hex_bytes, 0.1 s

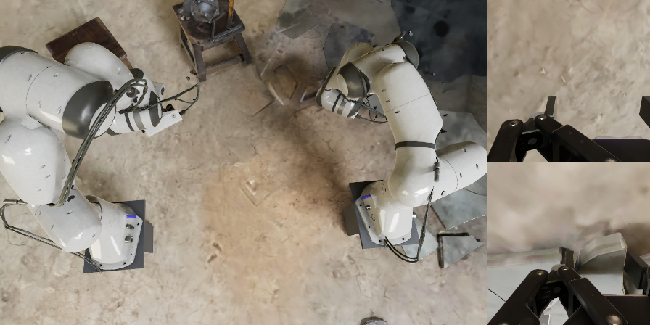R 540 1294 780, 32 90 30, -72 2 69, 59. L -337 1085 526, 0 100 0, -86 0 -52, 89. Camera 1324, -1 95 32, 100 1 0

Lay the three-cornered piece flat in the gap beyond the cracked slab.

7DD7E08197F57ED7EDBEA800800800800800800006
